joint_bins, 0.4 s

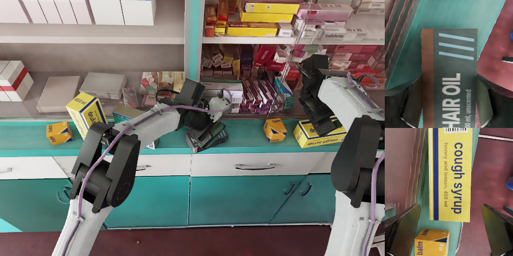R joints -7 128 111 -50 39 66, 494 -418 1005, 22 -67 -71, -97 -19 -12, 87. L joints -29 143 117 -26 25 28, 495 -71 924, 29 -64 -71, -91 -41 0, 64. Camera -8 14 1591, 63 -4 -78, -2 -100 3

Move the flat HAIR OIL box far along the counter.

128 128 128 128 128 128 255 128 125 132 121 128 128 176
